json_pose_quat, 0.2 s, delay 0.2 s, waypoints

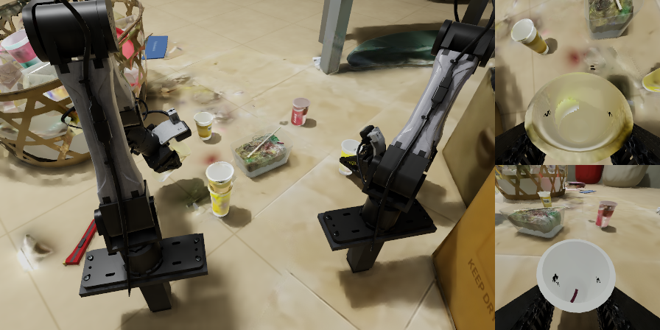R 295 -316 56, 76 54 -34, 58 -81 1, 46. L 339 173 105, 37 -44 -82, -90 -38 -20, 63. Camera -331 102 679, 71 -14 -69, -20 -98 0
{"right": {"position": [0.295, -0.316, 0.056], "rotation": [0.172, -0.780, -0.253, -0.546], "gripper": 0.046}, "left": {"position": [0.339, 0.173, 0.105], "rotation": [0.076, 0.779, -0.551, 0.290], "gripper": 0.063}}

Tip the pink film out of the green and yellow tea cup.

{"right": {"position": [0.295, -0.316, 0.063], "rotation": [0.169, -0.778, -0.257, -0.547], "gripper": 0.045}, "left": {"position": [0.345, 0.184, 0.117], "rotation": [0.218, 0.716, -0.500, 0.435], "gripper": 0.062}}
